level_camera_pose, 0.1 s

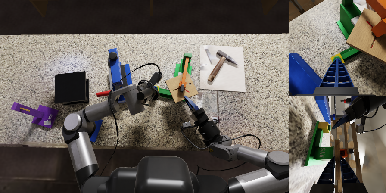R 177 976 277, -54 0 84, -1 -100 -1, 14. L 12 993 342, 35 82 45, 79 0 -61, 0. Camera 1083, -4 96 28, 100 4 0
R544744319446500584499400499014 L503748336535582545579500439000

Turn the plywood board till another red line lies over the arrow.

R543744318452500588500400500000
